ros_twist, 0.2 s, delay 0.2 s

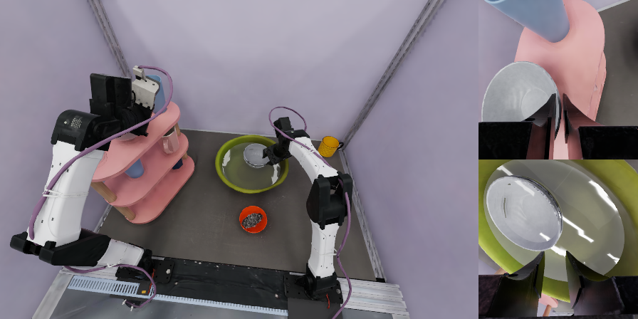R 471 -128 132, 39 11 -91, -75 -53 -39, 28. L 349 301 418, 86 13 -50, -8 -92 -38, 7. Camera -87 -35 827, 62 4 -79, 9 -100 2

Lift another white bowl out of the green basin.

right_twist: {linear: {x: 0.000, y: 0.000, z: 0.000}, angular: {x: 0.00, y: 0.00, z: 0.00}}
right_gripper: {position: 0.029}
left_twist: {linear: {x: 0.002, y: 0.000, z: -0.002}, angular: {x: -0.01, y: 0.00, z: -0.02}}
left_gripper: {position: 0.000}
